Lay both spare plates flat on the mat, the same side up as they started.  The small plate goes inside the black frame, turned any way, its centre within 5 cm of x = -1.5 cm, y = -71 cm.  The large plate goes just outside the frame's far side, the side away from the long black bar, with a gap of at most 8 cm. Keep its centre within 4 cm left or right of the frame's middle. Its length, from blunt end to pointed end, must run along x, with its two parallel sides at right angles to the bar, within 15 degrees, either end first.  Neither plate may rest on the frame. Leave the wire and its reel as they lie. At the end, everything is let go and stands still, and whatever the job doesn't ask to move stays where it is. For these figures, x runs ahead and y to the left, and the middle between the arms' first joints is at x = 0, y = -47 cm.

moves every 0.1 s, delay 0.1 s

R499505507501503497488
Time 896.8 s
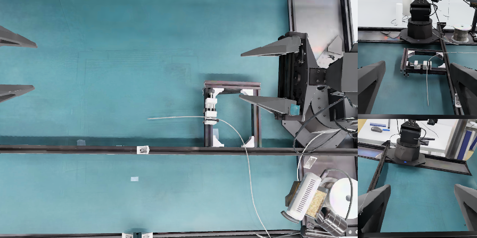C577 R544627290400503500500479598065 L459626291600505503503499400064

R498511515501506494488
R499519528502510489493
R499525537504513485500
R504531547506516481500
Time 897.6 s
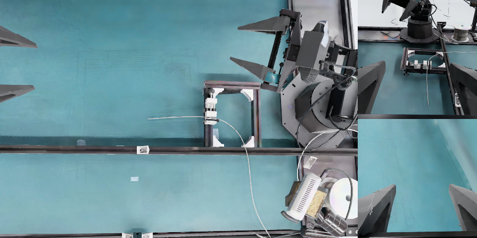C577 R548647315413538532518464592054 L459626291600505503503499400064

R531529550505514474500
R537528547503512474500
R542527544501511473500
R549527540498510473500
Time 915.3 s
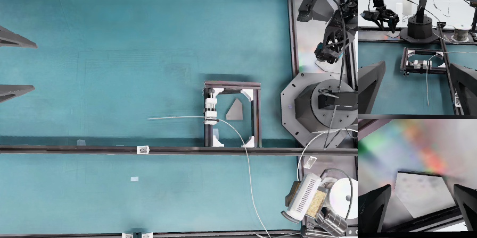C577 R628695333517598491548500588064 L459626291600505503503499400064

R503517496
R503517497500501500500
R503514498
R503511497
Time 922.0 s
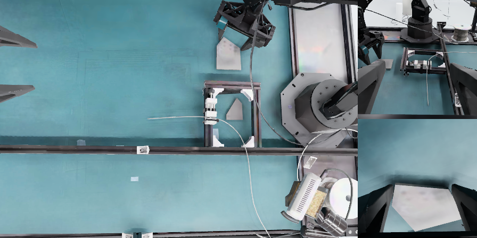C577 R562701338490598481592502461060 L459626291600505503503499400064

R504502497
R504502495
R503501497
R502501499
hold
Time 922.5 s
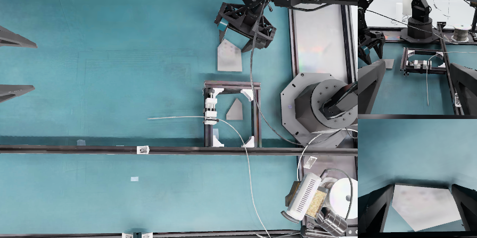C577 R563702337491598480592501461060 L459626291600505503503499400064

hold
hold
R500499501500500500514
R499499501500500500506
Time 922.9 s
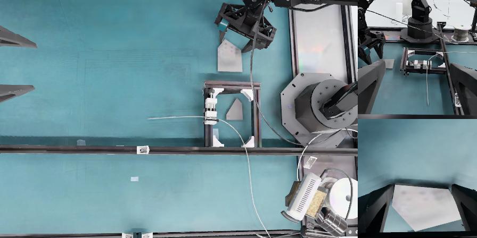C577 R563702336491598480592501460060 L459626291600505503503499400064

R500500501500500500505
hold
hold
hold
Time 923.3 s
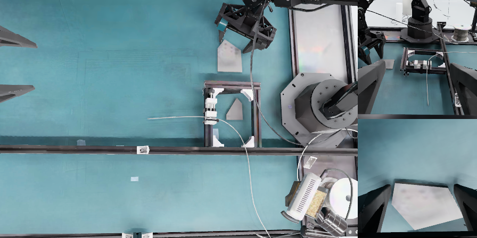C577 R563702336491598480592500461064 L459626291600505503503499400064

R499494500
R499487500
R500471501
R498457503
R497447504
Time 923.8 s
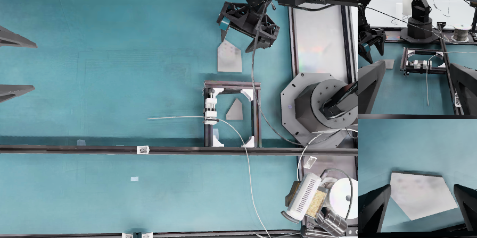C577 R564696335492597479592499461064 L459626291600505503503499400064

R498445504
R498455504
R498466504
R498481504
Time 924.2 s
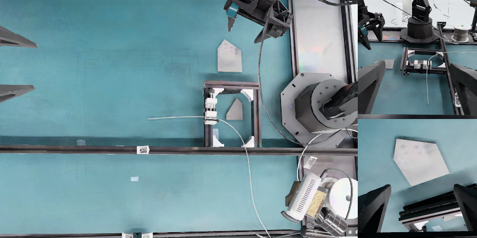C577 R564681335492597479592499462064 L459626291600505503503499400064

R497489504
R498494504
R497495504
R497495505
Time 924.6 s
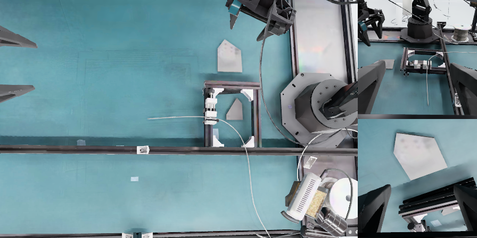C577 R564678335492597478592499462064 L459626291600505503503499400064

R497495505
R498497503
R499498502
hold
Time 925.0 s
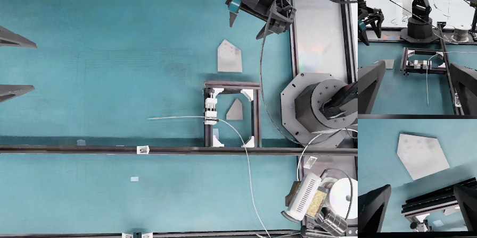C577 R563677336491598480592500461064 L459626291600505503503499400064

hold
hold
hold
hold
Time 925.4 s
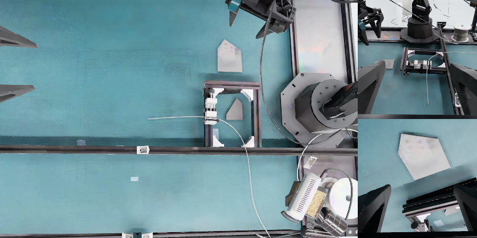C577 R563677336491598480592500461064 L459626291600505503503499400064

hold
hold
hold
hold
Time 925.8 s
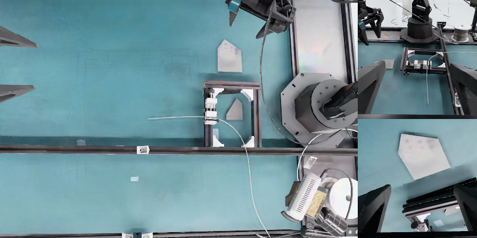C577 R563677336491598480592500461064 L459626291600505503503499400064

hold
hold
hold
hold
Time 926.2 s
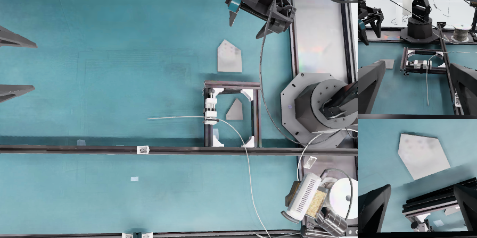C577 R563677336491598480592500461064 L459627291600505503503499400064

done
